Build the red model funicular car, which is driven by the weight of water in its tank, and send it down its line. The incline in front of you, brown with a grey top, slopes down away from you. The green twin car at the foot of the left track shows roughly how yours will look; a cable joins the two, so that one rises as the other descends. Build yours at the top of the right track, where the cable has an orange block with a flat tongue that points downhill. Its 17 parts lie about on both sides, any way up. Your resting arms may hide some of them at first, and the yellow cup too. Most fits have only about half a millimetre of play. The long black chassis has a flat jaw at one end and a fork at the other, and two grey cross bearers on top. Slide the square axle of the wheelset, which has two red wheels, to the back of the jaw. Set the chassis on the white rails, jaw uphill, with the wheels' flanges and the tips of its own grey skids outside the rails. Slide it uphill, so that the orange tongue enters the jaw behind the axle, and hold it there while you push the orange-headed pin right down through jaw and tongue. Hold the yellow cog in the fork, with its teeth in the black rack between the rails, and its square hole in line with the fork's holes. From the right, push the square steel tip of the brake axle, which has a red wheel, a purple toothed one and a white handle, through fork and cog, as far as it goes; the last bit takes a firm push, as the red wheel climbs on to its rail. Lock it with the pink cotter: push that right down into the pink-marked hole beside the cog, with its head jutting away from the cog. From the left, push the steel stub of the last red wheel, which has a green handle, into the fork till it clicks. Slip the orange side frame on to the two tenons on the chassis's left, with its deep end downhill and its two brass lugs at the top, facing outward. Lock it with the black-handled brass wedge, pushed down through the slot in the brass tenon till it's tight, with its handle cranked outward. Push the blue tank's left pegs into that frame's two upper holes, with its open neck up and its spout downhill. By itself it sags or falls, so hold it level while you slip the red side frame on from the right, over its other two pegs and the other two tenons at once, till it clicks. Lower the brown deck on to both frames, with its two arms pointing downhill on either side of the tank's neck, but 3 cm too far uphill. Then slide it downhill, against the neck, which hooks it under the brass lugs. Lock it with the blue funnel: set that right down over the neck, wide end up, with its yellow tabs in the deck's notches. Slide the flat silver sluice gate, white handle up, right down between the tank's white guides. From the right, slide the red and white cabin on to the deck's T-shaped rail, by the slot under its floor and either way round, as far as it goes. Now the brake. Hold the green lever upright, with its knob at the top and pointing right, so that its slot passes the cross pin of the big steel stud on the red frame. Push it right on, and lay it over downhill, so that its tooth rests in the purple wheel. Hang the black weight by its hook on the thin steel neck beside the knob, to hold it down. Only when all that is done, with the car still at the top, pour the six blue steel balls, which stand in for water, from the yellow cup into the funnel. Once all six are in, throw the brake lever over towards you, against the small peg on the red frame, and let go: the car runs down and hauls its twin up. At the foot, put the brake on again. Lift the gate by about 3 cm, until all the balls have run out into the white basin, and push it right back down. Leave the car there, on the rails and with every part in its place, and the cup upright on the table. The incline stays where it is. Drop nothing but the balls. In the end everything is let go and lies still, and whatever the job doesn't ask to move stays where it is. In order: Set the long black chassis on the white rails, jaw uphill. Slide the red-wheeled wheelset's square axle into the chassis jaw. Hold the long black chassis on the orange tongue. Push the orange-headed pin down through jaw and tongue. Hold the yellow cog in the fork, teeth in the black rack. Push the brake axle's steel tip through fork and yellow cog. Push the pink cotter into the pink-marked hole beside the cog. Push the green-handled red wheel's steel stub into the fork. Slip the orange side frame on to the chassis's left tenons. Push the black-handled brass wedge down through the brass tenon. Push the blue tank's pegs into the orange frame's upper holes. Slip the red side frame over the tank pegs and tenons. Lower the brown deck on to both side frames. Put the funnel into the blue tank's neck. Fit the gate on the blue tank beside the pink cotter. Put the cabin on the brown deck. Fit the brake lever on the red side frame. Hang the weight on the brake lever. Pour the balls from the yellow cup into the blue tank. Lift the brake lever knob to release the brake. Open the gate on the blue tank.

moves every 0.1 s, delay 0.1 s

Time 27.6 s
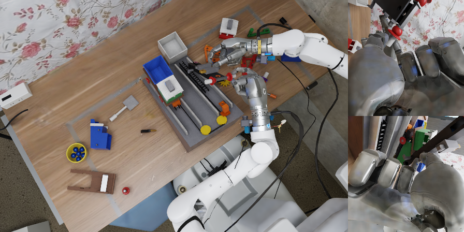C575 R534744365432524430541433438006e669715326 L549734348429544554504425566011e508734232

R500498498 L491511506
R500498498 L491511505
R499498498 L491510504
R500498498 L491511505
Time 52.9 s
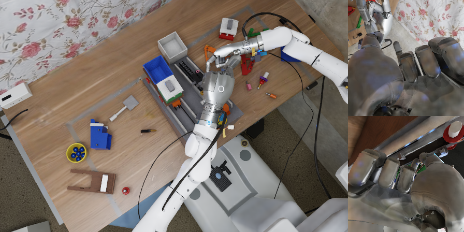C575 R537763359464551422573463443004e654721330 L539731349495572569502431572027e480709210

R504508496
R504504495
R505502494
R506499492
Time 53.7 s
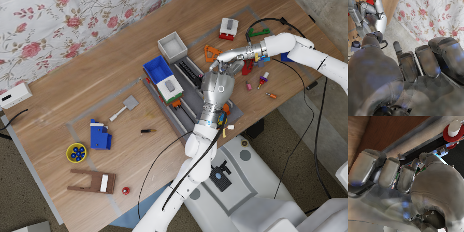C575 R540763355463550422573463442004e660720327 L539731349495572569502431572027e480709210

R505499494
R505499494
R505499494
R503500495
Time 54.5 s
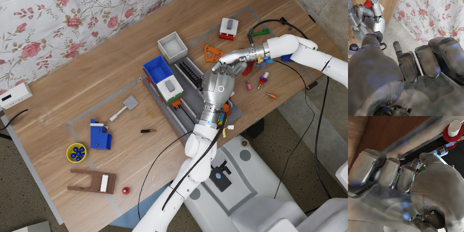C575 R542762353463550422572463442004e663719327 L539731349495572569502431572027e480709210

R501501497
R501501498
hold
hold
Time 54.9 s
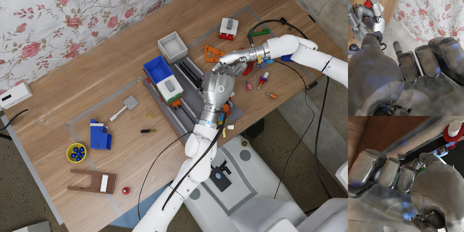C575 R542762353463550422572463442004e663719327 L539731349495572569502431572027e480709210

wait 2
L499502499498499498500
L498503498495498497500
L494505496490495494500
L491506495486493491500
L489507493482492489500
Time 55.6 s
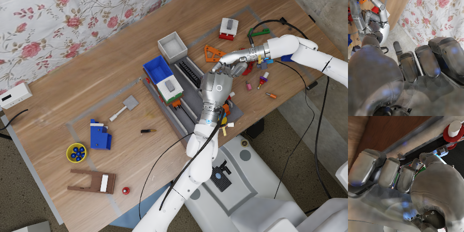C575 R542762352463550422572463442004e663719327 L539735347498580560493440580027e480709210

L488507492479490487500
L486506492478489487500
L488506493477490486500
L487506494477490486496
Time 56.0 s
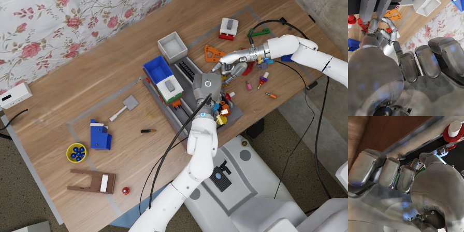C575 R542762352463550422572463442004e663719327 L534742341512596526470479593027e479706214

L485505496478489486500
L484505497479489487500
L485506497480489488500
L486505499483491490500
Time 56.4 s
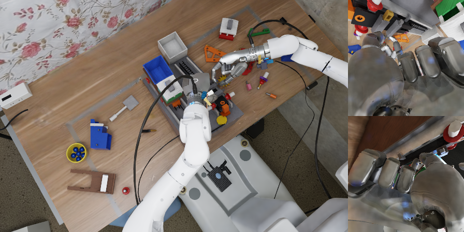C575 R542762352463550422572463442004e663719327 L531746338527596499458513590026e479705220

L488504499486492492500
L490503500489493494500
L492503500491495494500
L494502501494497496500
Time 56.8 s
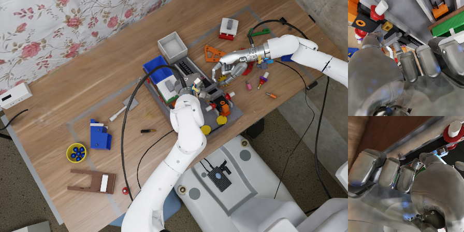C575 R542762352463550422572463442004e663719327 L528749336540590482452537580026e479703227

L494501501497497498500
L497499501
L497499501
L498500501
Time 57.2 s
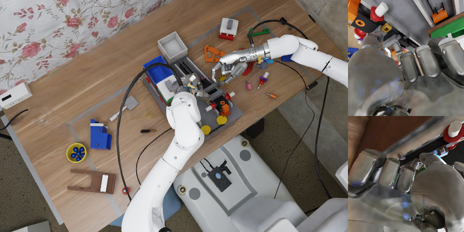C575 R542762352463550422572463442004e663719327 L527749336542589481451540578026e480703228

L498500501
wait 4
L503507498
L506513497499501499500
L508515495
L507514496
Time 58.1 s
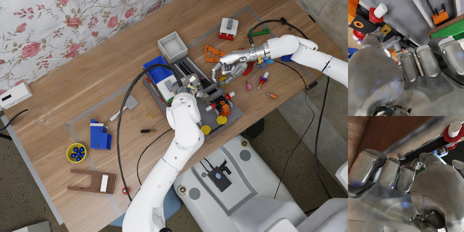C575 R542762352463550422572463442004e664719327 L527751336543588480452541578026e480704227

L506511497
L506510497
L505508497
L505507497
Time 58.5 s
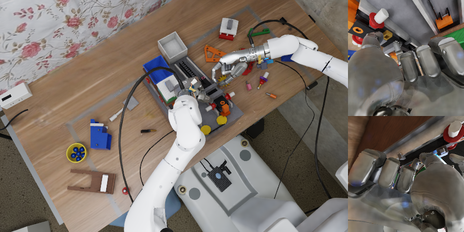C575 R542762352463550422572463442004e664719327 L529755335543588480452541577026e481706227

L505507498
L505506498
L504504499500500500492
L503502500500500500492
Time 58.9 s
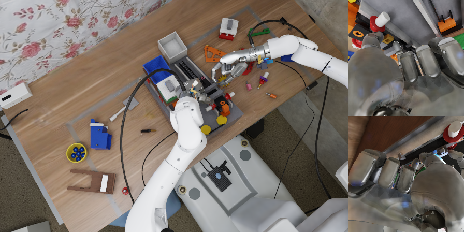C575 R542762352463550422572463442004e664719327 L530757334543588480452541577021e481707227

L502501500500501500492
L502501500500501500495
L501501500500500500487
L500501500500500500489
